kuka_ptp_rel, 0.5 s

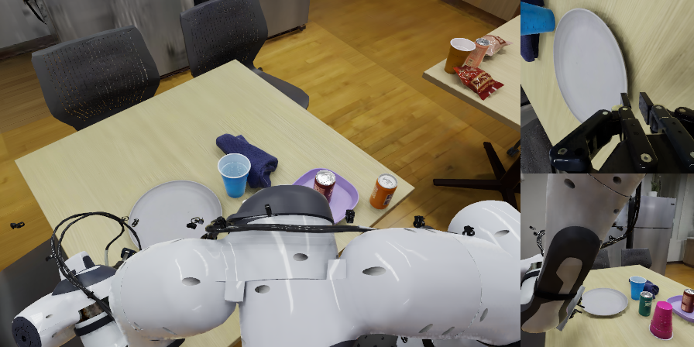R joints 60 61 -21 -82 -32 122 37, 579 332 64, 37 -63 -68, -35 59 -73, 19. Camera 79 390 907, 48 -42 -77, -66 -75 0

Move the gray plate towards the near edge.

PTP_REL {A1 -0.28, A2 0.34, A3 -0.12, A4 0.16, A5 -0.04, A6 0.36, A7 -0.09}
GRIP(18.9)
